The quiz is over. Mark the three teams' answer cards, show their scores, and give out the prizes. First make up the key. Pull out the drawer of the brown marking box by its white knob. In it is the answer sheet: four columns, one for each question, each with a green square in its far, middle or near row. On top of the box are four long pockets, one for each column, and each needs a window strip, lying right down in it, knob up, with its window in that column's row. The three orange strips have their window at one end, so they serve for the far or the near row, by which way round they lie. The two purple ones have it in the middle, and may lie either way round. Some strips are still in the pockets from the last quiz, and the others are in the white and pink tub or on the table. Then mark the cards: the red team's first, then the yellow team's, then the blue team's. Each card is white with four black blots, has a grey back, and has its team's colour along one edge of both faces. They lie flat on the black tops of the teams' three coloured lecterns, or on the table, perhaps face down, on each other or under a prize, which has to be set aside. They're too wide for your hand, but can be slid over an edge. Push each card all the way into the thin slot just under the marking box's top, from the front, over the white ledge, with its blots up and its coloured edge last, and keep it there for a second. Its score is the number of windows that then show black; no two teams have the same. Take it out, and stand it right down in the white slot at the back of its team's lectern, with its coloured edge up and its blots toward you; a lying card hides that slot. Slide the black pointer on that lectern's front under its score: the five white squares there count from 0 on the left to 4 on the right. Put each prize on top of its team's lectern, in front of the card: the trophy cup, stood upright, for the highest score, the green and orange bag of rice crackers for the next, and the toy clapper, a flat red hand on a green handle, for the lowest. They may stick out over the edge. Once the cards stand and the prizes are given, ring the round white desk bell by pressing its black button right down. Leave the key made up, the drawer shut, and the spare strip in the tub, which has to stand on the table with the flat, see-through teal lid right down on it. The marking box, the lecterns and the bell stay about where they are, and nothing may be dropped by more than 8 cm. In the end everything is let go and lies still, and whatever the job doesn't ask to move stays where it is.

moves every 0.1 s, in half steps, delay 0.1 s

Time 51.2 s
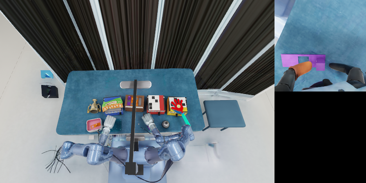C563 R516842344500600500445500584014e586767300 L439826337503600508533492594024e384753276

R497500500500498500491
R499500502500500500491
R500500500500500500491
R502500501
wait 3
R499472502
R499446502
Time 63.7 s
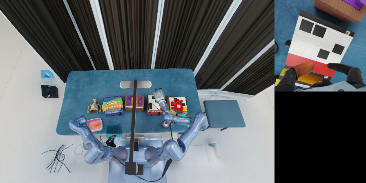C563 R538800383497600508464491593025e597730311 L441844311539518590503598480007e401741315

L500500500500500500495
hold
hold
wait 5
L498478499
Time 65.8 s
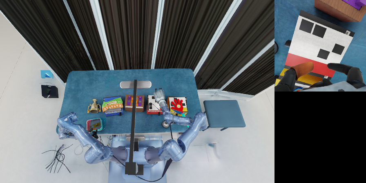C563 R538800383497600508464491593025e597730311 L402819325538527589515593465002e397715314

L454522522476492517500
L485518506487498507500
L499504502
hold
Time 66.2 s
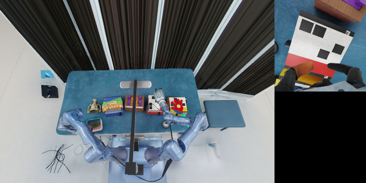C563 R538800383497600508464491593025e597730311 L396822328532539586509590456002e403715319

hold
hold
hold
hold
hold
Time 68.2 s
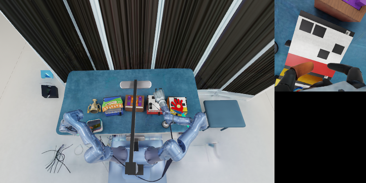C563 R538800383497600508464491593025e597730311 L397826325533539586509589456014e402719319

hold
hold
L503504487
L505506478
L505506474
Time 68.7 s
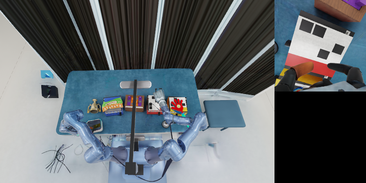C563 R538800383497600508464491593025e597730311 L397827323533539586509589456014e401719318

L504506475
L505506474
L504508472
L502504484
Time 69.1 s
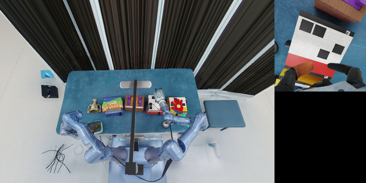C563 R538800383497600508464491593025e597730311 L398828318533539586509589456014e400719318

L501502493
hold
hold
L500498503488498496509
L498496506475498493509
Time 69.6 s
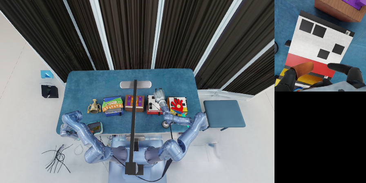C563 R538800383497600508464491593025e597730311 L398828317531544584512586451017e401721318

L501494508471506492512
L502494507469506491509
L502494504469506491512
L502494504469506491510
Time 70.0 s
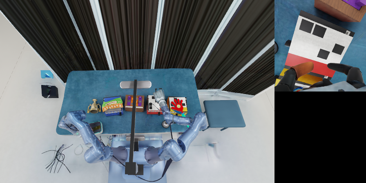C563 R538800383497600508464491593025e597730311 L397827319534558574516574435026e404726320

L501496498471504492512
L502496497473504492509
L506500477484502495506
L511504460495504496500
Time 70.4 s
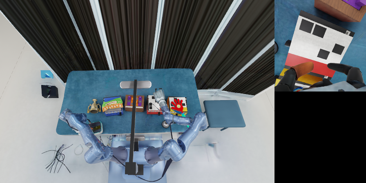C563 R538800383497600508464491593025e597730311 L398826318538567563518562423034e403733318

L506504469
L499502492
hold
hold
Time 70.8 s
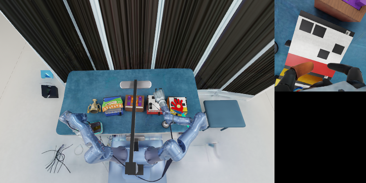C563 R538800383497600508464491593025e597730311 L399827314539568562518561423034e403733319

L497520500510500503512
L497538500519500505512
L497532510515498504510
L497520520508498503507
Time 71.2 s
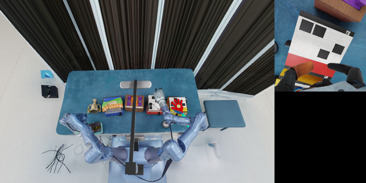C563 R538800383497600508464491593025e597730311 L398832316537563568516568428044e403734318

L495510526504500501505
L496504528
L496500528
L498500529
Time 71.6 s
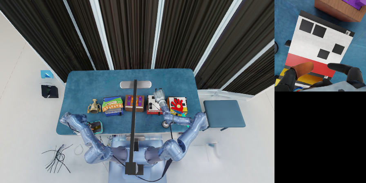C563 R538800383497600508464491593025e597730311 L397833320537562569516569429044e402735317

L498500529
L496500528
L499500517
L501500506
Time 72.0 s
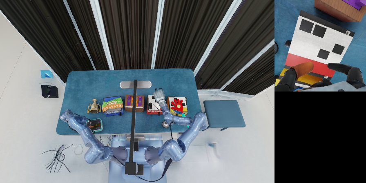C563 R538800383497600508464491593025e597730311 L396833325537562569516569429044e401738316

hold
hold
R500516500496522499500 L507498478
R498530499490542500500 L512494453
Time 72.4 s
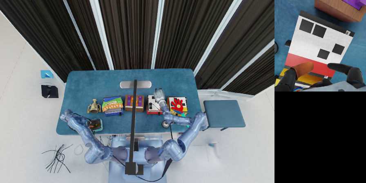C563 R539800383498600508470492595025e593732314 L397833324538561569516569430044e402736317

R494540495487550500506 L507458462
R497538500488550499506 L502424481
R497522498491528498505 L538424504509504502500
R495506496497508500500 L576440514516512500500
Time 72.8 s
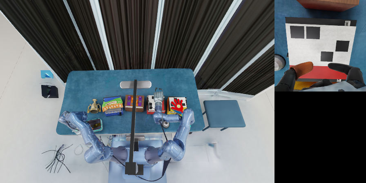C563 R538807383499600500499500600027e581739322 L400822318539560570514571431044e408725322

L609462523524516499500
L620480526528518497500e563422517
L627488524528518497500e555430508
L625486525530520498500
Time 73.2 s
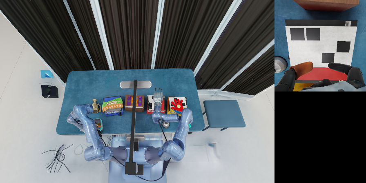C563 R538807383499600500500500600027e580740323 L424817323551545573507582444045e420710326

L627488524530520498500
L627488524528520497500
L627488524527520498500
L627488524527520498500
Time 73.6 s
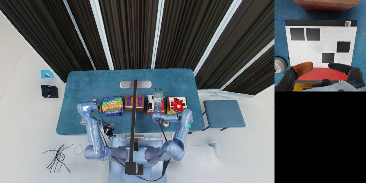C563 R538807383499600500500500600027e580740323 L450814329563528572502593462045e429701326

L626488521528520497500e515478494
L625488520528518497500e517490498
L624488521527516498500
L625490520524516499500
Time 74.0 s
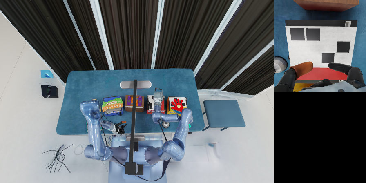C563 R538807383499600500500500600028e580740323 L479811335575510565499599486045e441699325

L626492518524518499500
L629492518528522497500
L577496510517514498500
L524500499503506500500
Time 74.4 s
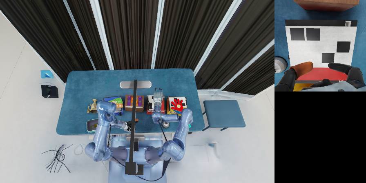C563 R538807383499600500500500600028e580740323 L498810338582499557501600500045e456700324

L500502497
L503500500
hold
hold
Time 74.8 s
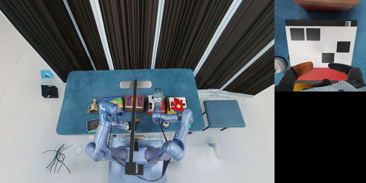C563 R538807383499600500500500600028e579741323 L498810338582501557500600500045e458700323

hold
R499522502
R499546502
R497544498
R497528498
R497514500
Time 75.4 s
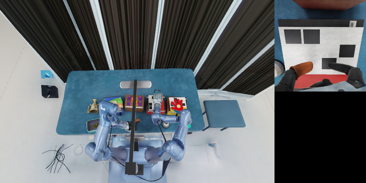C563 R538815383499600500500500600028e578745322 L498810338582500557500600500045e458700323

R498512499
R500506500
hold
hold
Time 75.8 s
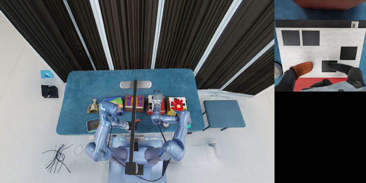C563 R538816383499600500500500600028e578746322 L498810338582500557500600500045e458700323

hold
R500502500
R500504500
hold
hold
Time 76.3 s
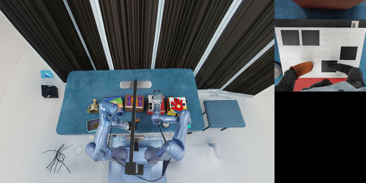C563 R538816383499600500500500600028e578746322 L498810338582500557500600500045e458700323

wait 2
R498504499
R498506499
R498506499
R500504497
R500504497
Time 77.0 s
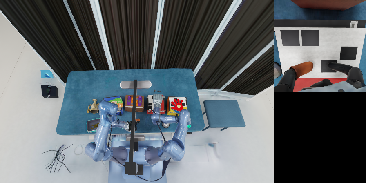C563 R538816383499600501500499600028e578746322 L498810338582500557500600500045e458700323

R501504496
R499504494
R498506496
R500506497
R501504496
R499504494
R499506494
R501506496
R501504496
R499504494
R501506480
R502508466
R502508458
R503508457
R502508456
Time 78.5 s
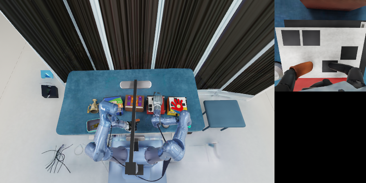C563 R538816377499600502500498600028e579748321 L498810338582500557500600500045e458700323

R502508456
R502508471
R504508485
R502508491
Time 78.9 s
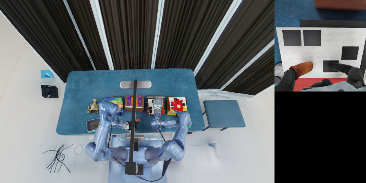C563 R538816373499600502500498600028e579749320 L498810338582500557500600500045e457700324

R502508491
R503508492
R503508492
R502508491
R502508491
R503508492
R503508492
R503508492
R503508492
R502508491
R504480488490506503500 L534508509488498480495
R505454484485514506500 L569516516475496460495
R505454484475532519500 L585516531483496464491
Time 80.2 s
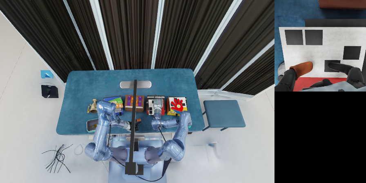C563 R539813370497600495504505600028e580747321 L506811339581494559514598490045e453705326

R505474474465544528500 L588514537493496479493
R511482463457548535500 L582516534504510501493e544524496
R513476462456548539500 L569520532516526518500
R518470458455548541500 L543522526525540530500
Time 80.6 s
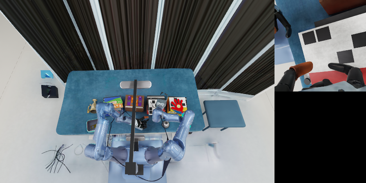C563 R540809363468591472530537588028e583742320 L522815347583492555517598490035e454713327

R518466455455546544500 L522522517528546535500
R519462454457546545500 L508514506520532523500
R520460452456546547500 L506502499507512508500
R521460451456544547500
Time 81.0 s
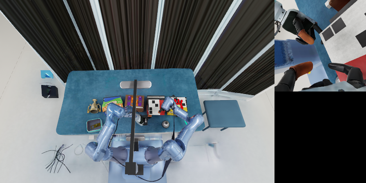C563 R544802353432563463537573558028e592740314 L525817349593500537500600500035e468710323

R523460452456544547500
R526462451456542547500
R528464451454542548500
R530466450456540549500
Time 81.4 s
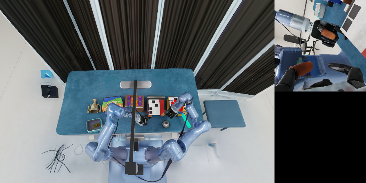C563 R549795343407525474519596521028e599741305 L524817349593500537500600500035e468710322

R530468450456540549500
R516480470475524529500
R506492489493506509500
R499496502
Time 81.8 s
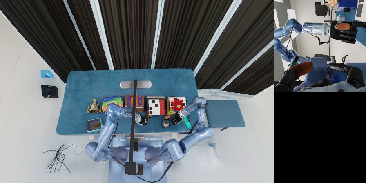C563 R553791336401500488500600500028e602744299 L524817349593500537500600500035e468710322

hold
hold
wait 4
L501500518
L503500535
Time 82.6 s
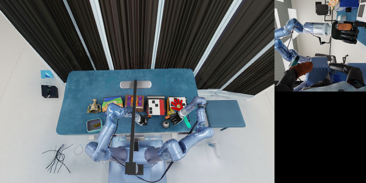C563 R553791337401500488499600500028e602744299 L524817350592500538500600499035e469711322

L502502542
L503502538
L501502521500502500468
L501502506500502500468
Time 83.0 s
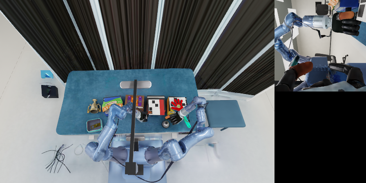C563 R553791337401500488500600500028e602744299 L525817358593500537500600500007e470714322

L500502497498500499495
hold
hold
hold
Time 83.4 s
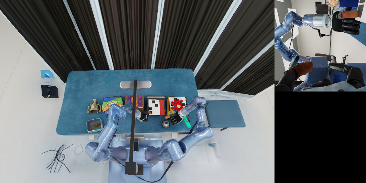C563 R553791337401500488500600500028e602744299 L525817358593500537500600500000e470713322

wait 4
L498482493
L497462488
L468450482501516498500
L435452479501532498500
Re507484498 L405462481500538500500
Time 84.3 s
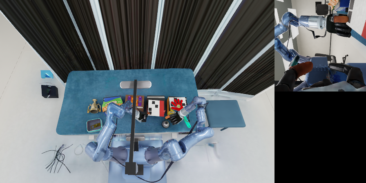C563 R552791337401500488500600500028e602744300 L516809352598500522500600500000e464707323

Re508482496 L402464479500542500500
R456514511 L398464481498542499500
R410530521 L398464481500544497500
R385534524 L398466478501544498500
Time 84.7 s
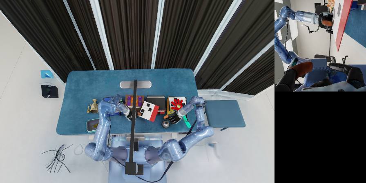C563 R544794339401500489500600500028e601745302 L498803347600499493501600499000e454705326

R387536523 L399466479500542500500
R433522514 L442478490500524500500
R478508503 L482492501500506500500
hold
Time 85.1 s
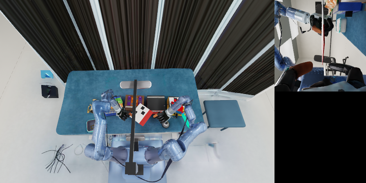C563 R530798342401499488499600500028e595749307 L485799345597498475501600499000e447706328

hold
hold
R480502502
R462504506
R455502508
